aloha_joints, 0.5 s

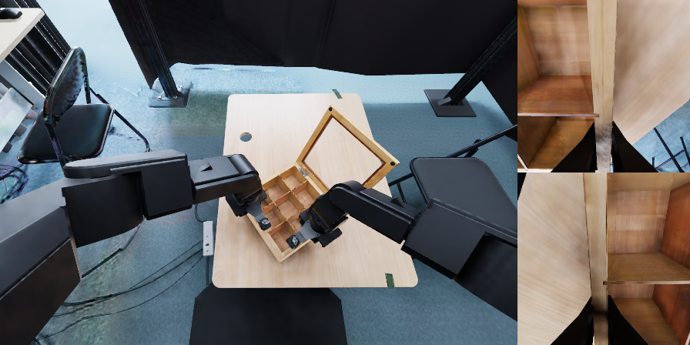R joints -26 22 62 -75 17 69 30, 398 -120 60, -7 7 -100, 83 55 -2, 12. L joints 44 -12 -88 63 -32 -63 -9, 482 71 63, 5 1 -100, -56 83 -2, 12. Torso joints 40. Base. Camera 219 27 735, 50 1 -87, 1 -100 -1
[0.764, -0.208, -1.537, 1.092, -0.564, -1.098, -0.161, 0.12, -0.454, 0.390, 1.087, -1.301, 0.299, 1.196, 0.521, 0.12, 0.040, 0.000, 0.000, 0.000]

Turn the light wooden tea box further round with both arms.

[0.888, -0.159, -1.796, 1.020, -0.739, -0.947, 0.156, 0.08, -0.295, 0.320, 0.858, -1.321, 0.115, 1.133, 0.866, 0.09, 0.040, 0.000, 0.000, 0.000]
